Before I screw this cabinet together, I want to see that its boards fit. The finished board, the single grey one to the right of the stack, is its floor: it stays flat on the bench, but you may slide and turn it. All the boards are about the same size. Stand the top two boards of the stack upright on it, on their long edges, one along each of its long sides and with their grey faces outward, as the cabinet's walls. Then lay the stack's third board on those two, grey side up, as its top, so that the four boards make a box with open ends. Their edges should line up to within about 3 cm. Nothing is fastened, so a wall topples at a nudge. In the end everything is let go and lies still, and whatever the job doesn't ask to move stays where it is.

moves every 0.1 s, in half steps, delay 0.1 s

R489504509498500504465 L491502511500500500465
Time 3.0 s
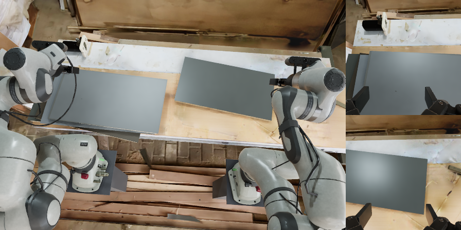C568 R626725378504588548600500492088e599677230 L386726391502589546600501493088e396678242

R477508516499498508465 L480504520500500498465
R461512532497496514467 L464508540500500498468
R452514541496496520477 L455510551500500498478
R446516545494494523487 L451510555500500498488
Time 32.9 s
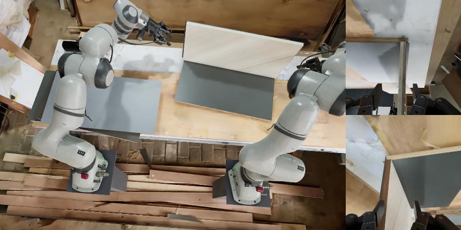C568 R675772421433570524463497407053e632676341 L499773473579559484519501598053e416697373

R477500430494504505500 L436498478489492493500
R477504430494504505500 L439498474487492493500
R468504435492504503500 L437500476487492493500
R456504440490504503500 L437500474487492491500
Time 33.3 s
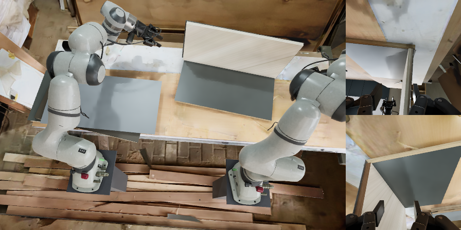C568 R671773406431569523461491408053e629669334 L485773469582555484513509599053e409690371

R450504445490504505500 L439500474487492491500
R445508455491506507500 L439500472487492493500
R438508464489506507500 L439498474487492493500
R433510470488506505500 L439500474487490491500
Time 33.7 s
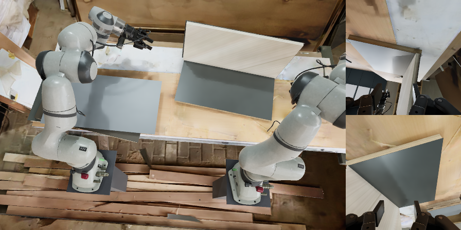C568 R662774398429568520459483410053e625664328 L474773465585550483509518598053e404686370

R430508479488506505500 L437500474487490491500
R430508483489506507500 L439500474487492493500
R429510489487506507500 L441498474487492493500
R427512493487506507500 L439498476487492493500
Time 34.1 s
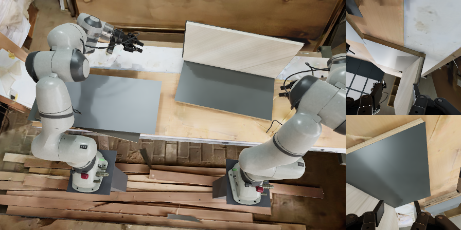C568 R648775394427566517456473414053e621660322 L460773460588544484504527596053e397683368

R427510493489506507500 L437500474487492491500
R429508493489508507500 L439498474487492491500
R427508495489508507500 L439500476487490493500
R425510493489506507500 L439500476487490493500
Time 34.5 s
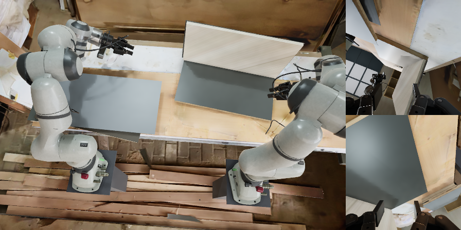C568 R633778392424563514455463419053e619657318 L447774455591538486500536593053e392681367

R427510493489506507500 L439498476487492493500
R429510495489506507500 L439500474487492491500
R427508495489508507500 L439500476487492493500
R427510493488508505500 L439500474487490493500
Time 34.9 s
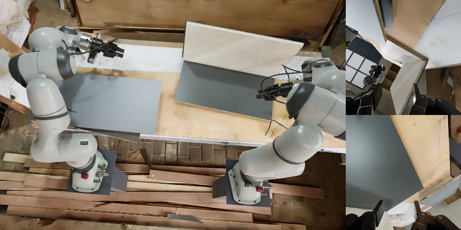C568 R616780391421560511454452426053e616656315 L432774449594531488495547588053e385680365

R427510493488506505500 L437500476487490493500
R427508493489506507500 L439500474485492493500
R427510495489506509500 L439500476485492493500
R427510493489508507500 L439500476487492493500
